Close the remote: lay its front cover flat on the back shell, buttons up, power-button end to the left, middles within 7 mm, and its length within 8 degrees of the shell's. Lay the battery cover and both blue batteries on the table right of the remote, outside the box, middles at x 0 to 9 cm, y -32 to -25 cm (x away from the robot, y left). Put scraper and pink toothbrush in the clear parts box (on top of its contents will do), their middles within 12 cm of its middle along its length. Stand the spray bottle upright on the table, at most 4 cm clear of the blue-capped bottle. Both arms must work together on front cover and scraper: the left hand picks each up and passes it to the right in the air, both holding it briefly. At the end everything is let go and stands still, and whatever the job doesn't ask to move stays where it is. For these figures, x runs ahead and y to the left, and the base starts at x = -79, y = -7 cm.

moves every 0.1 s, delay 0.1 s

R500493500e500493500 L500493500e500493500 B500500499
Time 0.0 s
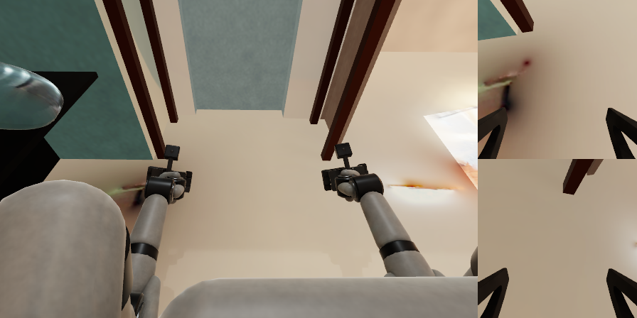C545 R587655385515566573597476502089e576602269 L442657384485566573598521501089e455602267

R500485501e500486500 L498486500e499486500
R500479501e500480500 L498480500e499480501
R500478501e500478500 L498478500e499478500
R500477501e500478500 L499477500e499477501
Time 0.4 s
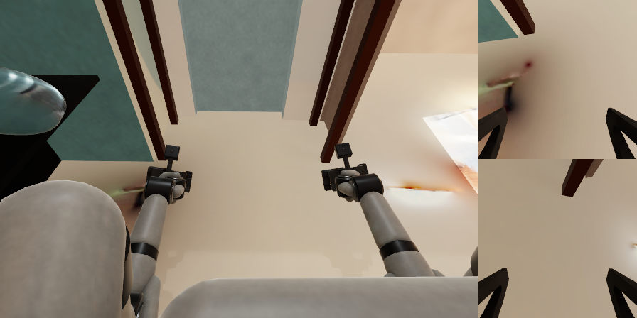C546 R590653382516566573597476501089e578599265 L445654380485566573598521501089e458600264

R500477501e500478500 L499478500e500478500
R500477501e500478500 L500478500e500478500
R500477500e500478500 L500478501e500478501
R500478500e500478500 L500477501e500477501
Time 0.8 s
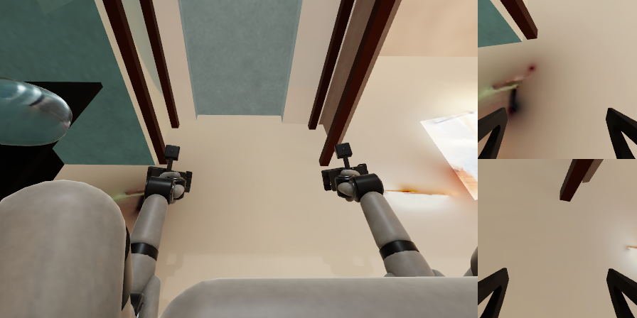C546 R591660383516566573597476501089e579606266 L445661381485566573598521501089e458607265

R500478500e500478500 L499478500e500478500
R500477501e500478501 L499478500e500478500
R500477501e500478501 L499478500e499478500
R500477501e500478500 L499478500e499478500
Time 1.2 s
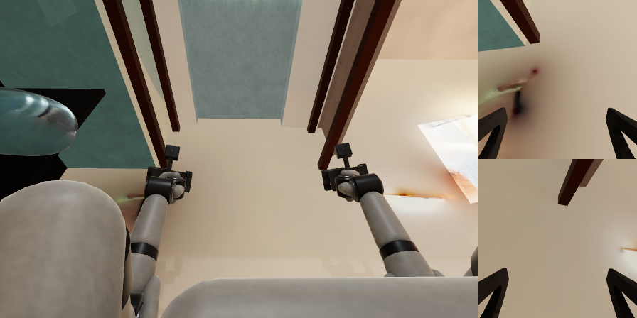C546 R595657381517566573597476500089e581604265 L449659382486566573598521500089e461605265

R500477501e500478500 L499478500e500478500
R500477501e500477500 L500478500e500478500
R500477500e500477500 L500478500e500477500
R500477500e500477500 L499478500e500477500
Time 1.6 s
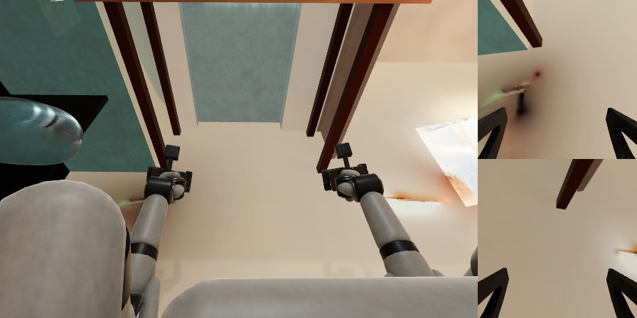C546 R589653384517566573597476500089e575599267 L443654384486566573598521499089e455600268

R500477501e500478500 L499478500e500478500
R500477501e500478501 L499478500e499478500
R500477501e500478500 L499478500e499478500
R500477501e500478500 L499478500e500478500
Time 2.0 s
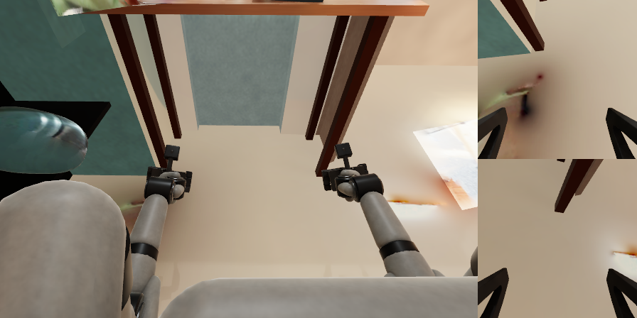C545 R590655384515566573597476502089e579601267 L445656382484566573598521501089e459602265

R500478500e500478500 L500479500e500478500
R500478500e500478500 L500478500e500478500
R500477501e500477500 L500478500e500478500
R500477501e500477500 L499478500e500478500
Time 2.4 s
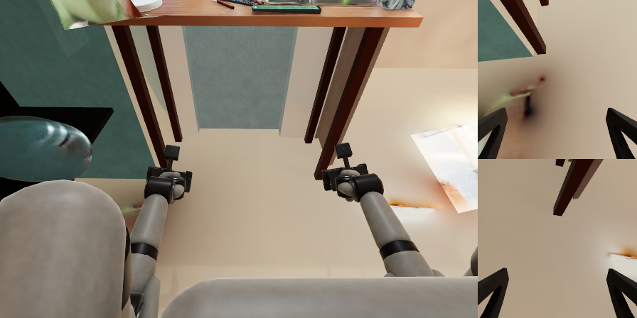C545 R590652381516566573597476501089e578598264 L445653379485566573598521501089e458599263

R500477501e500478500 L499478500e499478500
R500477500e500478500 L499478500e499478500
R500477501e500478500 L499478500e500478500
R500477501e500477501 L500478500e500478500
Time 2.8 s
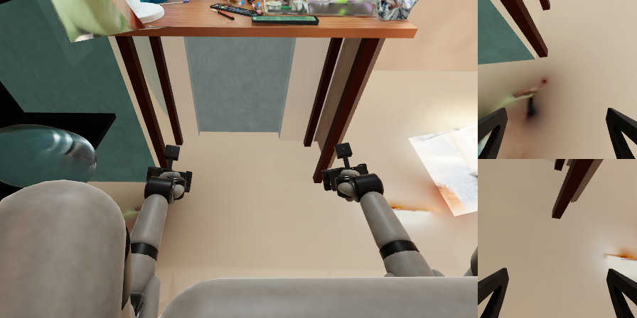C546 R591655385515566573597476502089e580601268 L446656382484566573598521502089e460602266

R500477501e500477500 L500478500e500477500
R500477500e500477500 L499478500e500477500
R499477500e500478500 L499478499e499478500
R500477501e500478500 L499478500e499478500
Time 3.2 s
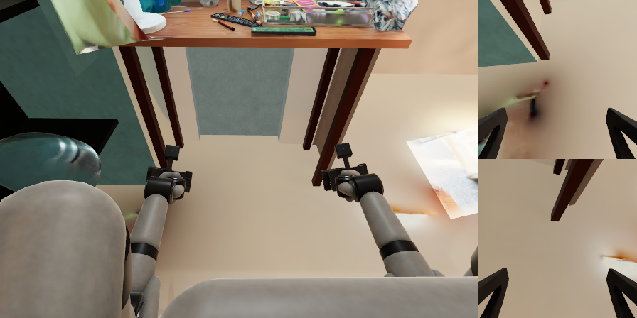C546 R592660380516566573597476501089e579606264 L446661379485566573598521501089e459607263

R500478501e500478501 L499479500e500478500
R500478501e500478500 L500478500e500478500
R500477500e500478500 L500478500e500478500
R500477500e500478500 L499478500e500478500
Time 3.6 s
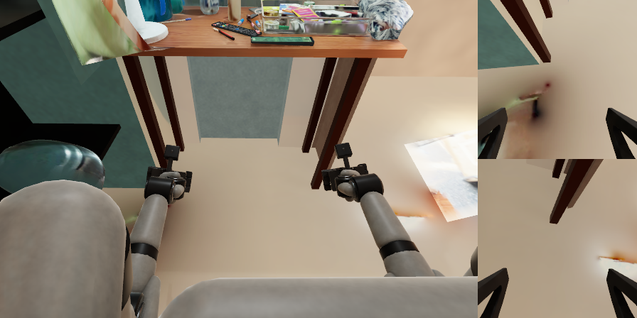C546 R589655389516566573597476501089e577602272 L444656388485566573598521500089e456602271

R500477501e500477500 L499478500e500478500
R500477501e500478500 L499478500e499478500
R500477501e500478500 L499478500e499478500
R500478500e500478500 L500478500e500478500
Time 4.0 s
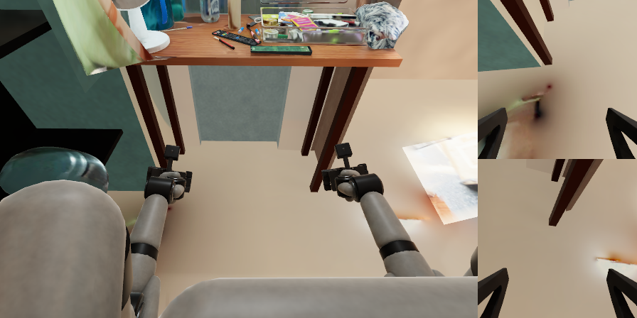C546 R586654383516566573597476501089e574601266 L441656382485566573598521500089e453601266

R500478500e500477500 L500478500e500478500
R500477500e500477500 L500478500e500477500
R500477501e500477500 L499478500e500478500
R500477501e500478500 L499478500e500478500
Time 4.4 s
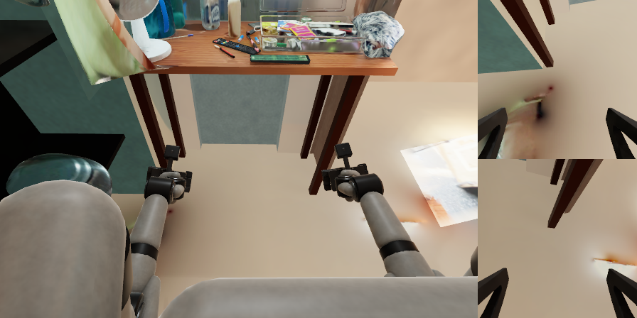C545 R588653385516566573597476502089e577600268 L443654383485566573598521501089e456600267

R500477501e500478500 L499478500e499478500
R500477501e500478500 L499479499e499478500
R500477501e500478500 L500478500e500478500
R500477501e500478500 L500478500e500478500
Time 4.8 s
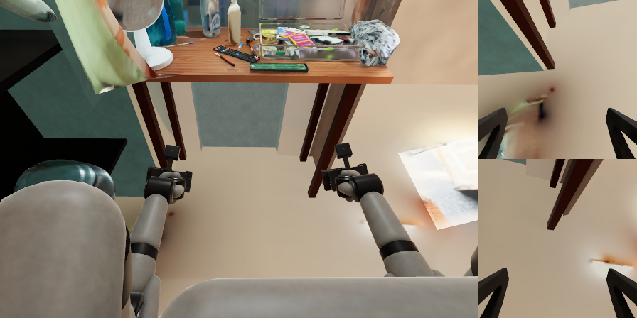C545 R590656386517566573597476500089e577602269 L445657386486566573598521500089e456603270

R500478500e500478500 L500478500e500477500
R500478500e500478500 L499478500e500477500
R500477500e500478500 L500478500e500477500
R500478500e500478500 L500478500e500478500
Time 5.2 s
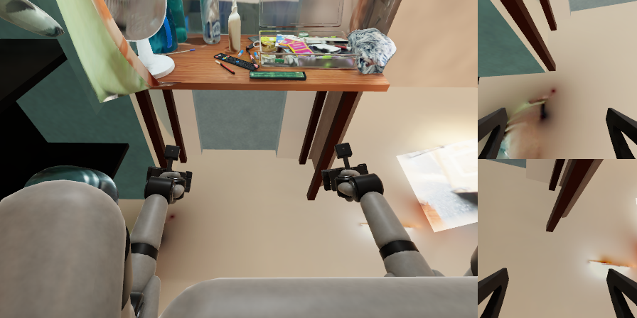C546 R591653384516566573597476501089e579600267 L446654383485566573598521500089e458600267

R500478500e500478500 L500478500e500478500
R500477500e500478500 L499478500e500478500
R500477500e500478500 L499478500e500478500
R500478500e500478500 L499478500e499478500
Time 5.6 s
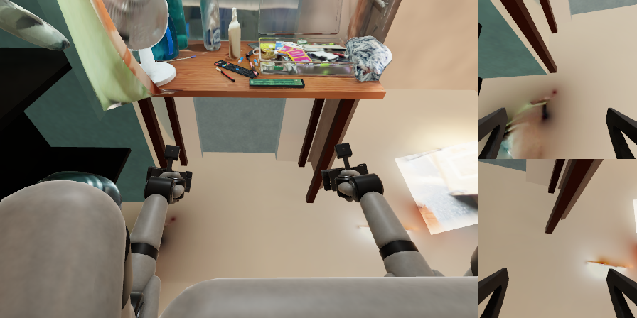C546 R587654385515566573597476502089e576601268 L442655383484566573598521501089e456601267

R500483501e500484500 L499484500e499483500
R500490501e500490501 L500491500e500491500
R500496500e500496500 L500496500e500496500
R500498500e500497500 L500498500e500497501
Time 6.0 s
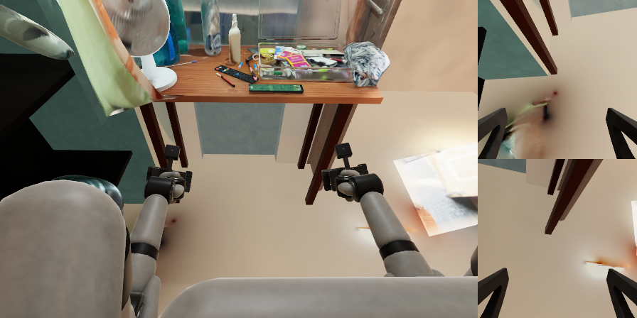C545 R591653382515566573597476503089e581600265 L446654379484566573598521502089e460600262

R499498501e500498500 Le500497501
R499497501e500498500 Le500498500
hold
hold
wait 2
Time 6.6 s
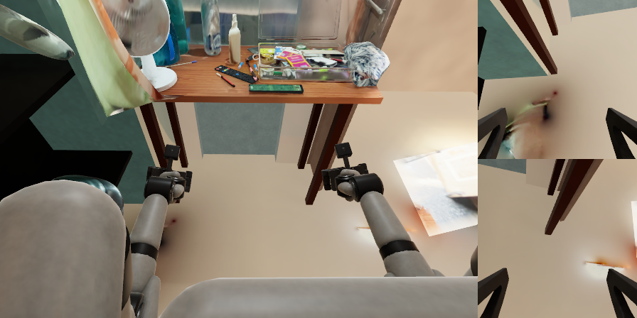C545 R591653382515566573597476503089e581600265 L446654378484566573598521502089e460600262

hold
R500492500e500492500 L500492500e500492500
R500485500e500485500 L500485500e500485500
R500480500e500480500 L500479500e500480500
R500479500e500478500 L500478500e500478500
R500478500e500478500 L500478500e500478500
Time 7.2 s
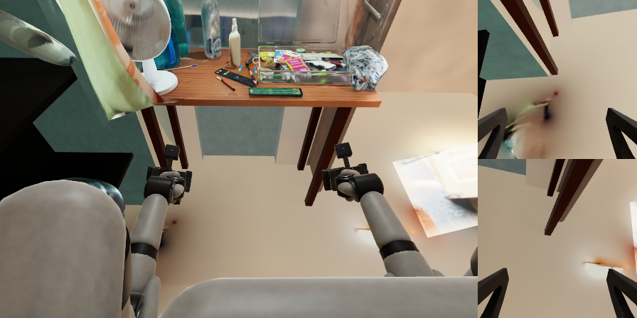C546 R593653382516566573597476501089e582600266 L448654381485566573598521501089e461600264

R500478500e500478500 L500479500e500478500
R500478500e500478500 L500479500e500478500
R500478500e500478500 L500479500e500478500
R500478500e500478500 L500479500e500478500
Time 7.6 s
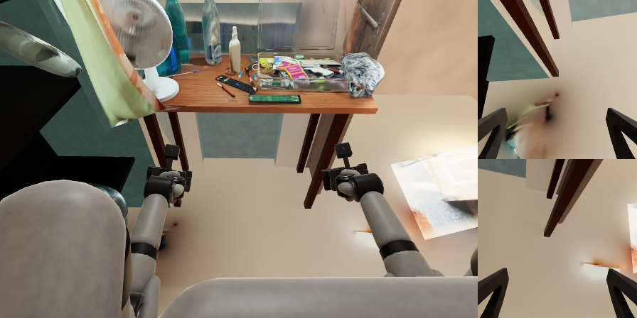C546 R590655382516566573597476501089e578602265 L444656381485566573598521501089e457602264

R500478500e500478500 L500479500e500478500
R500478500e500478500 L500479500e500478500
R500478500e500478500 L500479500e500478500
R499478500e500478500 L500479500e500478500
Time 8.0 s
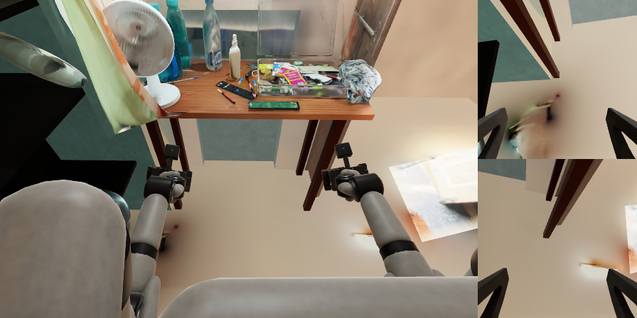C546 R585654383516566573597476502089e574601266 L440655381485566573598521501089e453602265

R500478500e500478500 L500479500e500478500
R500478500e500478500 L500478500e500478500
R500478500e500478500 L500478500e500478500
R500478500e500478500 L500478500e500478500
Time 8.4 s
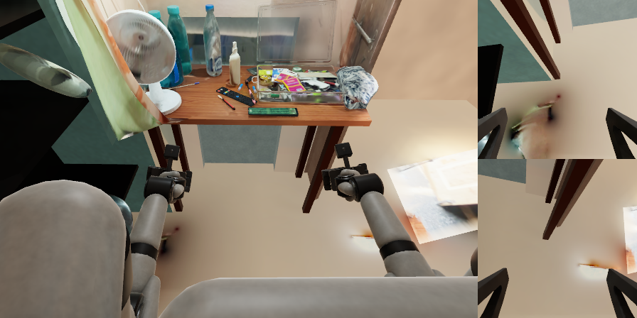C546 R588651384516566573597476501089e576598267 L443653382485567573598521501089e455599266

R500478500e500478500 L500477500e500478500
R500477501e500478500 L500478500e500478500
R500477501e500478500 L500478500e500478500
R500478500e500478500 L500478500e500478500
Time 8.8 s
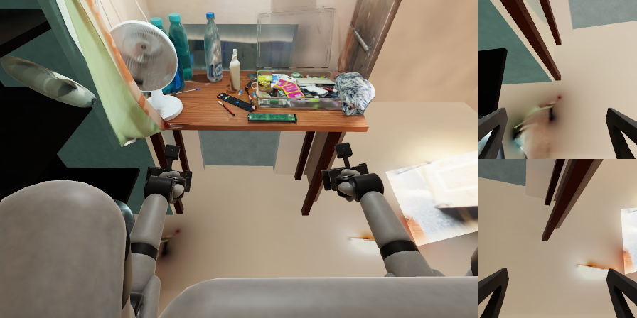C545 R588655383516566573597476501089e575602266 L442657383486567573598521500089e454603266

R500478500e500478500 L500477500e500478500
R500478500e500478500 L500478500e500478500
R500478500e500478500 L500478500e500478500
R500478500e500478500 L500477500e500478500
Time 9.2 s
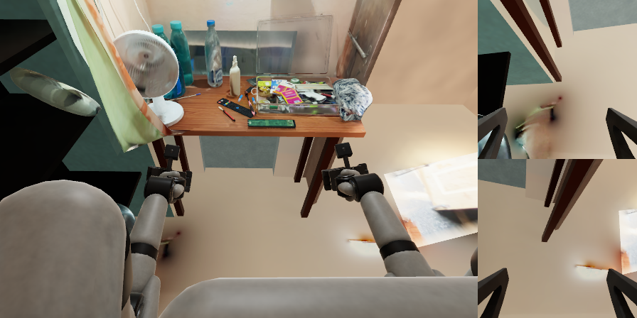C546 R582655381515566573597476502089e571602264 L436656379485567573598521501089e450602263

R500478500e500478500 L500478500e500478500
R500480500e500479500 L500479500e500479500
R500487500e500486500 L500486500e500486500
R500493499e500493500 L500492500e500492500
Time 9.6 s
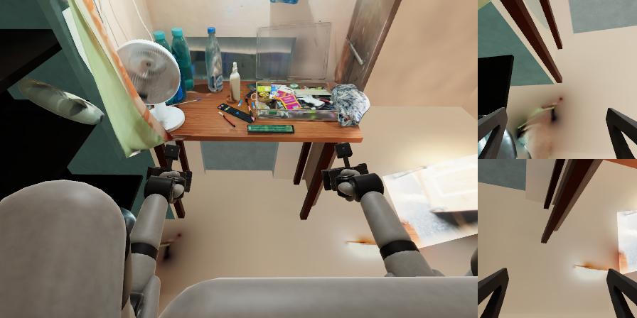C546 R588660381516566573597476501089e576607265 L443661380485567573598521501089e455607264

Re500497500 L500497500e500497500
Re500499500 Le500499500
Re500499500 Le500499500
hold
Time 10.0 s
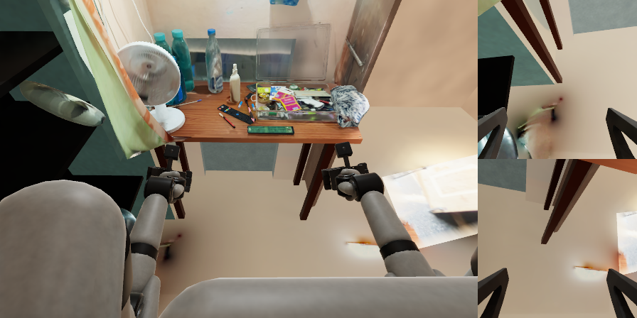C545 R591654385515566573597476501089e580601268 L446656383485567573598521501089e458601267

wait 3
R491496497496495498500 L509492499496505502495
R482492494493490496500 L517484498491510504495
R467485490489482494500 L530469500487517507500
R461478487486478491500 L534459500484521509500
R461474485485476490500 L535453498482523510500
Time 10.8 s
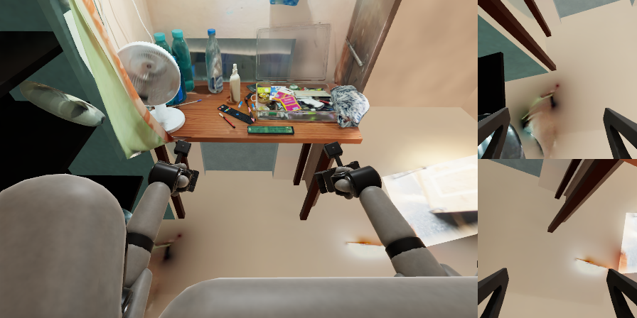C545 R581652380508575566594472521089e585598268 L456651380493578563595525480084e452597270

R464474483484476490500 L530451496482523511500
R468473482484476489500 L528449495482523511500
R469470482485476489500 L526448495483522511500
R471467483485476489500 L523446495482522511500
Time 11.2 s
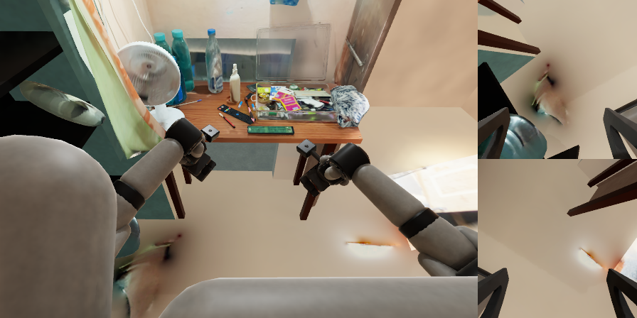C545 R564644371498589546575471559089e596585277 L471635376499592539577526442084e443577285

R472467482485476490500 L521445494482522511500
R478466483486476490500 L519439496483522511500
R485468481485477489500 L520436497483522510500
R491472480487477493500 L522441498485520508500
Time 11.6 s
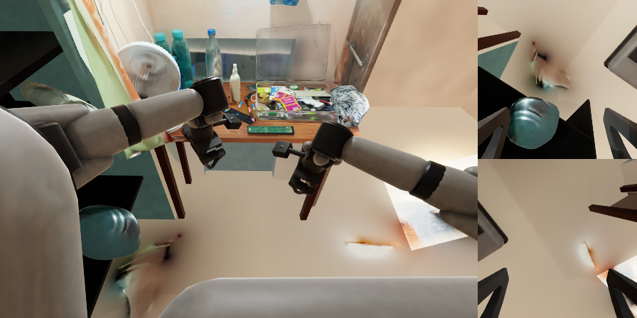C545 R550633360498597522545481587089e601564289 L480617370493599511550513415084e444545299

R491473482490477498500 L522446500488518508500
R491478479493477508500 L514462500492513506500
R485482474494476516500 L510475500494509504500
R493487468493478519500 L505489500497505502500
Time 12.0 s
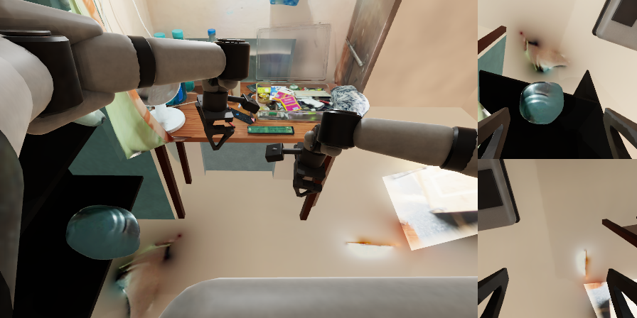C545 R544624351489599508512493599089e605546290 L486600369485599496530501405084e454523302

R501491466493478519500 L503496500
R506491462493478519500 L502499500
R508489459493478518500
R508488463494481516500
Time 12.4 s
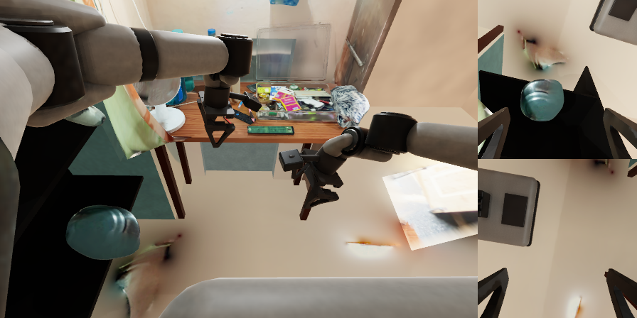C545 R542619338461592492479500598089e616539279 L486598368484599495528499404084e455521302

R507489468495484514500
R506493478496489509500
R506496485497493505500 L502499500
R503498493498496503500
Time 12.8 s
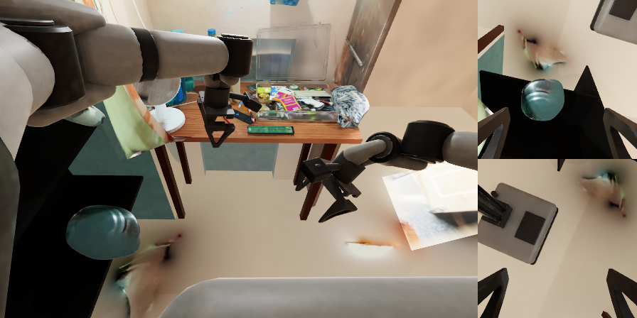C545 R544615326448583477459499591089e620536272 L487598368484599495527499404084e455521302

R503499498
R502500500
hold
hold
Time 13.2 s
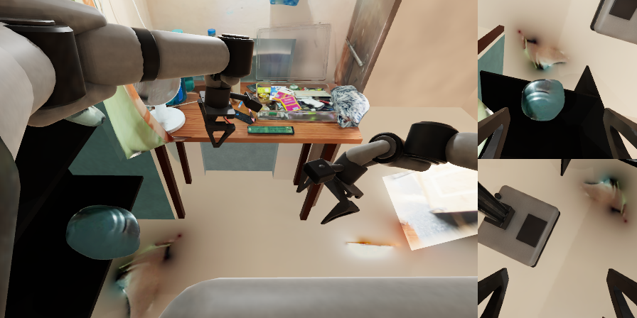C545 R544615326448582476458499591089e620536271 L487598368484599495527499404084e456521302

hold
hold
B505500500
B510499500
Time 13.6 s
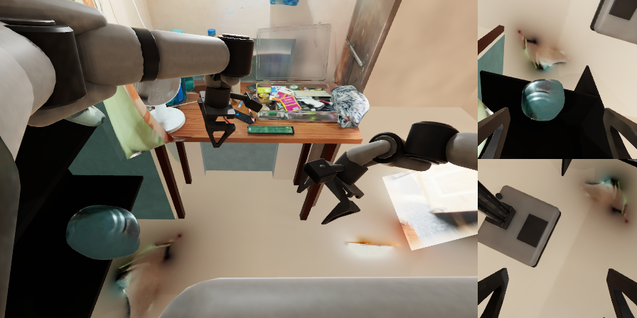C545 R545615325448582476458500591089e620536271 L487598368484599495527499404084e456521303

B515499500
B518498500
B519498500
B519497500
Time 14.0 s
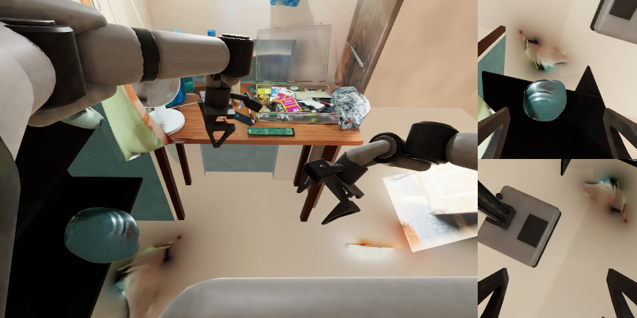C545 R540617326448582475457500590089e616538272 L482600369484599495528499404084e451523303

B519497499
B519497499
B519497500
B519497500
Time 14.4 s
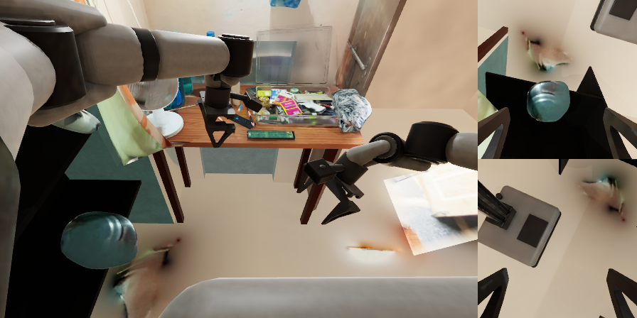C546 R541616324448582476458500591089e616537270 L484600368484599495527499404084e452522302

B518497500
B518497500
B518497500
B519498499
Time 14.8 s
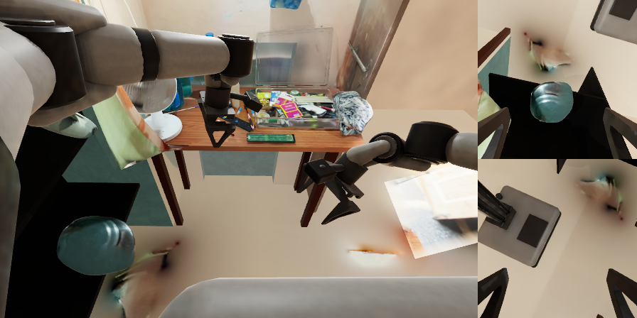C546 R541615320448582476459500591089e615536265 L483598363484599495526499403084e451521298

B519498499
B519498500
B519497500
B519497500
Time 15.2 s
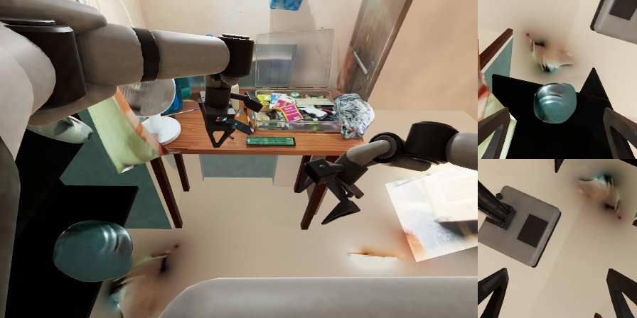C546 R542614325448582476458500591089e617535271 L484597368484599495527499404084e453520302

B519497500
B519497499
B519497500
B519497500
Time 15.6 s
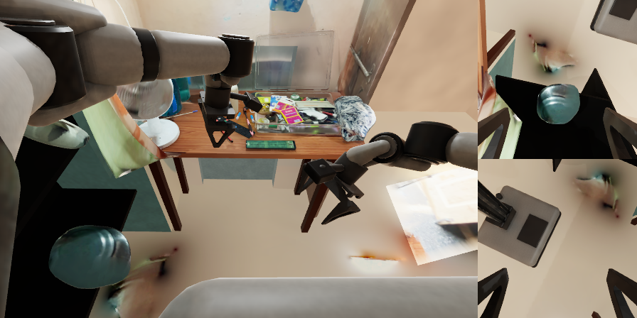C546 R540615322448582476458500591089e615536267 L482598365484599495527499404084e451521299

B519497499
B519497499
B518497500
B518497500
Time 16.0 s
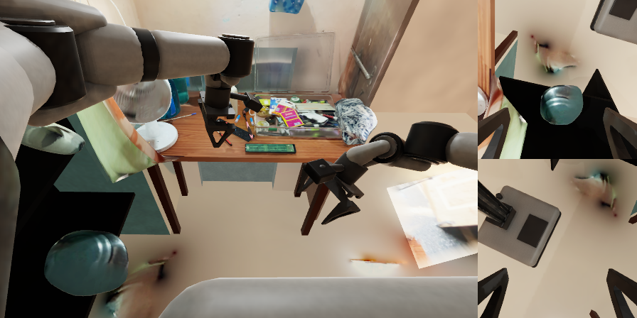C545 R540615327448582475457500590089e616536273 L482598369484599495528499404084e451521303

B518497500
B519497500
B519497499
B519498500
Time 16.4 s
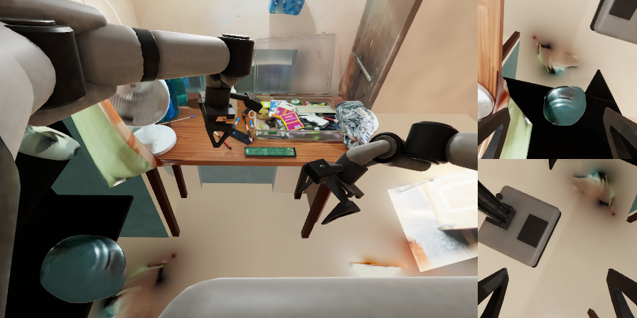C545 R541615327448582475457500590089e616536273 L483598370484599495528499404084e452521304

B519498500
B519498499
B519497500
B519497500
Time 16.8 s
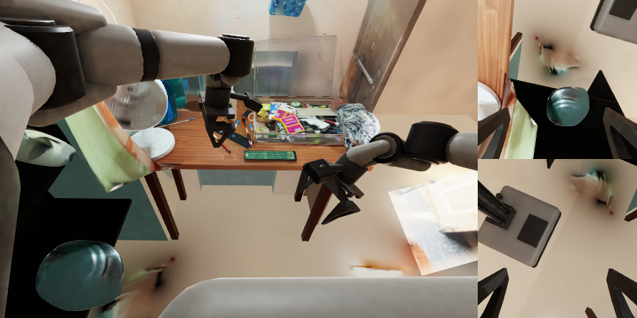C546 R540616325448582476458500591089e615537270 L483599368484599495527499404084e451522302

B519497499
B519497500
B519497500
B518497500
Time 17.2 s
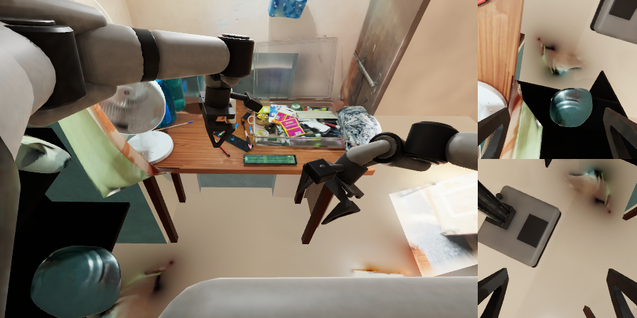C546 R541616326448582475457500590089e617537272 L483600368484599495528499404084e452522302

B518497499
B518497499
B519497500
B519497500
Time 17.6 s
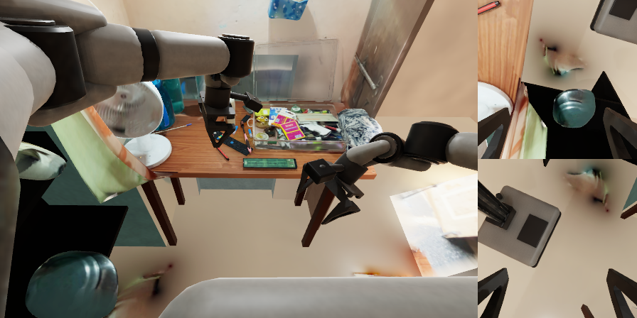C546 R543614323448582476459500591089e618535267 L486598366484599495526499403084e454520300

B519497499
B519497500
B519497500
B519497500
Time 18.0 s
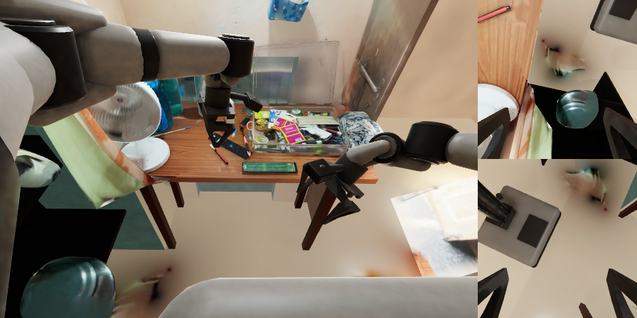C545 R541613329448582476458500591089e616534274 L483596372484599495527499404084e452519306

B519498499
B519498499
B518498500
B518497500
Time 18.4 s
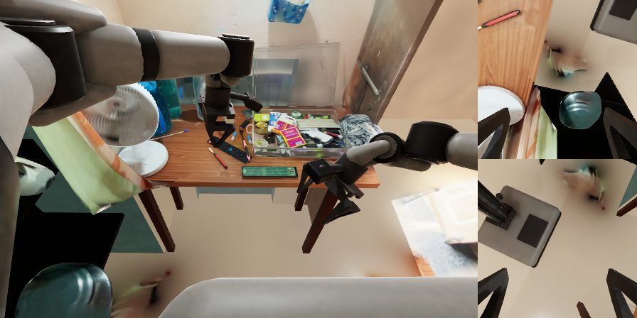C546 R541616325448582476458500591089e617537270 L483599368484599495527499404084e452522302

B518497500
B519497500
B519497499
B519497500
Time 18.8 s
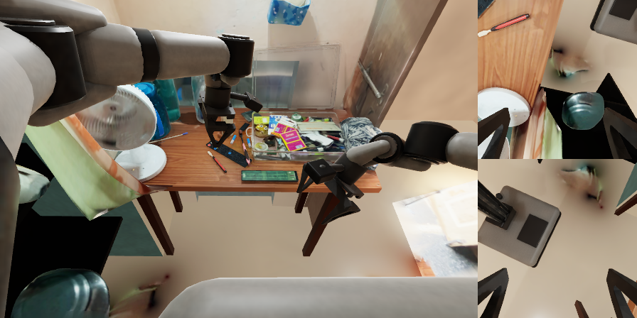C546 R541616324448582476458500591089e616537270 L483600367484599495527499404084e451522302

B519497500
B519497499
B519497499
B519497500
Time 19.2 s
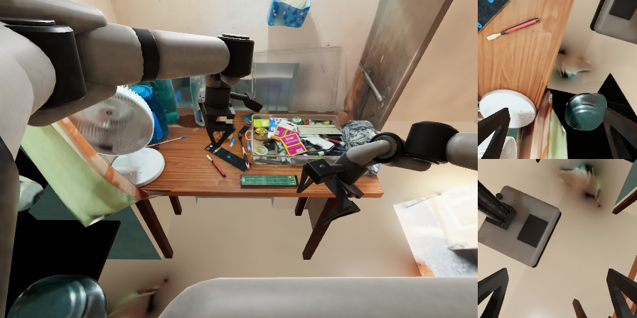C546 R543618322448582475457500590089e618539268 L485602365484599495528499404084e454524298

B519497500
B519497500
B519497499
B519497500
